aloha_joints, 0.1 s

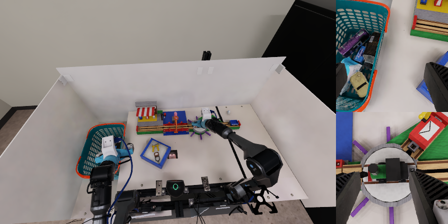R joints 22 93 -63 -26 35 44, 408 -181 112, 58 -3 -81, -4 -100 0, 56. L joints 2 39 -47 5 57 -7, 213 326 225, 70 12 -71, 17 -99 1, 90. Camera -68 77 866, 62 -3 -79, -7 -100 -1
[0.039, 0.684, -0.814, 0.092, 0.997, -0.117, 0.96, 0.380, 1.620, -1.101, -0.456, 0.610, 0.763, 0.60]

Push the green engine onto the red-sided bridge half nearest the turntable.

[0.039, 0.684, -0.814, 0.092, 0.997, -0.117, 0.97, 0.362, 1.702, -1.111, -0.486, 0.547, 0.792, 0.61]
